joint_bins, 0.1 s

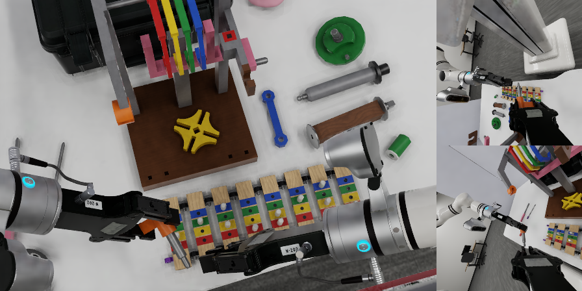R joints 4 104 -135 -84 105 36 -30, 209 44 160, 13 89 -44, 33 -46 -82, 16. L joints -47 -80 156 56 36 59 16, 270 101 149, -18 -70 -69, -2 70 -71, 43. Camera 110 69 822, 32 -9 -94, -27 -96 0

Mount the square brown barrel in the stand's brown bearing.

128 128 128 128 128 128 128 67 128 128 128 128 128 128 128 118
